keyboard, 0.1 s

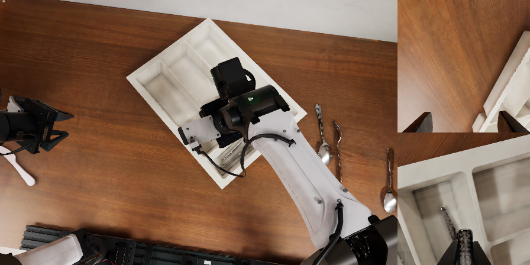R 26 614 182, -34 93 11, -43 -26 86, 9. L -313 581 179, 38 87 30, 39 -45 80, 45. Camera 747, 0 96 27, 100 0 0

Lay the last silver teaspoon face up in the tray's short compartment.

R> f5 s1 l3 x9 L> a12 f5 s6 k1 j2
